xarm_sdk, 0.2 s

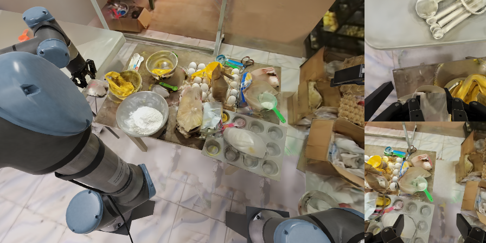R 375 -368 410, 47 -1 -88, -1 -100 0, 87. L 498 508 159, -1 0 -100, 96 -27 0, 41. Camera 58 0 756, 44 9 -89, 13 -99 -4
right.set_servo_cartesian([374.8, -368.1, 410.5, 179.8, -28.0, -0.8])
right.set_gripper_position(845)
left.set_servo_cartesian([497.5, 508.3, 158.9, -179.7, 0.2, 74.4])
left.set_gripper_position(400)

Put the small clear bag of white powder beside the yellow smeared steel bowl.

left.set_servo_cartesian([449.2, 512.1, 146.0, -179.7, 0.2, 75.3])
left.set_gripper_position(13)
